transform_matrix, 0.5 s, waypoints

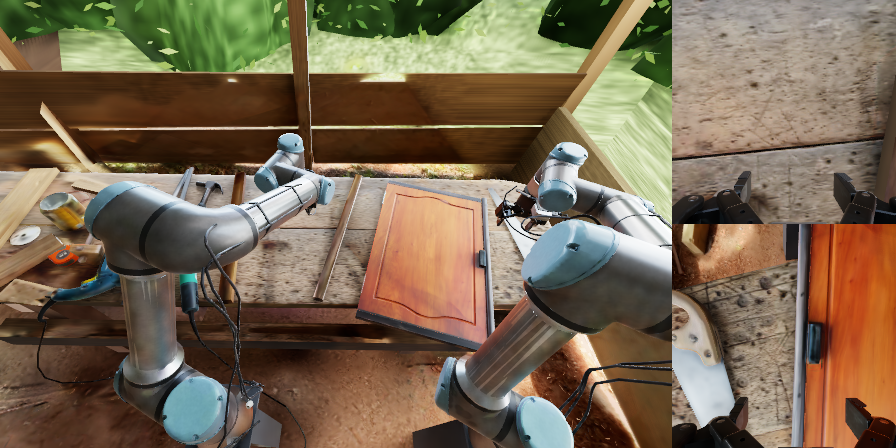R 577 -508 174, 0 0 -100, 20 98 0, 88. L 651 240 112, -1 0 -100, -6 -100 0, 78. Camera -61 77 939, 62 2 -78, 5 -100 2
right matrix: -0.980 0.197 0.004 0.577 0.197 0.980 -0.004 -0.508 -0.004 -0.003 -1.000 0.174; gripper: 0.088
left matrix: 0.998 -0.064 -0.008 0.651 -0.064 -0.998 0.003 0.240 -0.008 -0.002 -1.000 0.112; gripper: 0.078

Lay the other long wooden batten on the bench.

right matrix: -0.980 0.197 0.004 0.577 0.197 0.980 -0.004 -0.508 -0.004 -0.004 -1.000 0.175
left matrix: 0.992 0.125 -0.002 0.635 0.125 -0.992 -0.002 0.444 -0.002 0.001 -1.000 0.108
